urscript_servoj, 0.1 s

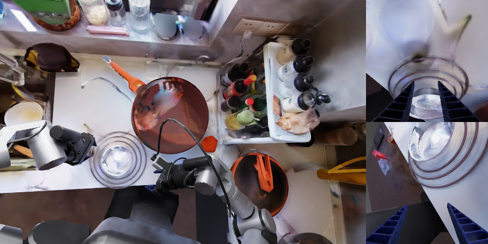R joints -36 -33 47 -117 -77 80 -89, 156 48 84, -34 61 -71, 80 -20 -56, 73. L joints -21 105 -50 -133 83 46 -35, 190 315 71, -2 -13 -99, 99 -11 0, 45. Camera 272 107 910, 19 -13 -97, 32 -93 18
servoj([-0.6272, -0.5779, 0.8125, -2.0434, -1.3413, 1.3934, -1.5597]) # right
rq_move(75) # right
servoj([-0.3614, 1.8398, -0.8672, -2.3207, 1.4546, 0.7944, -0.6161]) # left
rq_move(145) # left

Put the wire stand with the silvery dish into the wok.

servoj([-0.8457, -0.3952, 0.9507, -1.9476, -1.2298, 1.5332, -1.4442]) # right
rq_move(72) # right
rq_move(143) # left
